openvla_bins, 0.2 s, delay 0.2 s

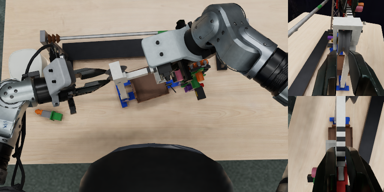R 38 -59 630, -47 29 83, -28 -94 17, 11. L -81 -36 642, 92 -22 32, 29 94 -19, 14. Camera 821, 0 -18 -98

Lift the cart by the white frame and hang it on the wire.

128 128 128 128 128 128 0 128 128 128 128 128 128 102
